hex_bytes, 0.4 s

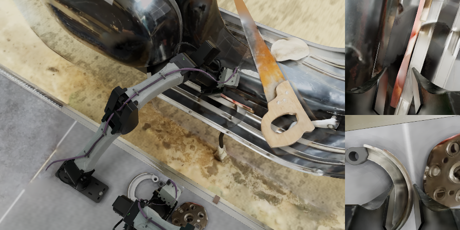R -24 1099 115, 46 77 45, 76 -7 -65, 27. L 179 998 524, 74 66 -12, -27 13 -95, 38. Camera 1336, 0 92 39, 100 0 0

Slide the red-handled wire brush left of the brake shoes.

7F08008167E78047E283F7FE8038067FE8037F3FFF
